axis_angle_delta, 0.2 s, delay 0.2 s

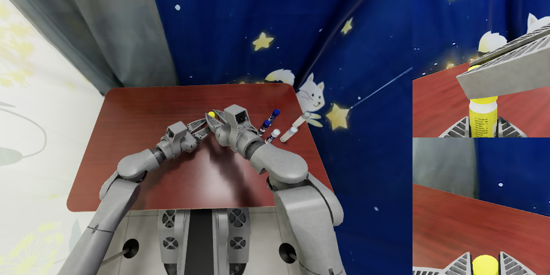R 444 -49 109, 78 43 -46, 48 -88 -1, 24. L 442 -46 52, 64 -72 -26, -75 -67 0, 23. Base. Camera 128 -35 563, 43 2 -90, -1 -100 -2

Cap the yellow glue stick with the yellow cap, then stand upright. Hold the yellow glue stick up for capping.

right position: -0.2 -0.1 -1.6; rotation: -0.29 0.81 -0.51 0.4; gripper: 0.0
left position: 0.1 0.0 0.1; gripper: 0.0
base: 0.0 0.0 0.0
